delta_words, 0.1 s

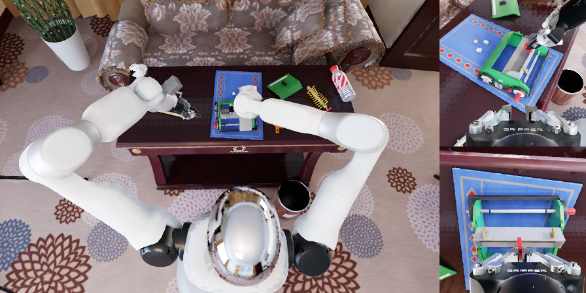R 84 937 664, -4 86 51, -100 -1 -6, 8. L -86 882 607, 50 82 28, 48 0 -88, 23. Camera 1054, 0 89 46, 100 -1 0

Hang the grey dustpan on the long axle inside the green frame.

R left 1 down 6 away 1 tipaway 0 close 8 L tipaway 0 open 1
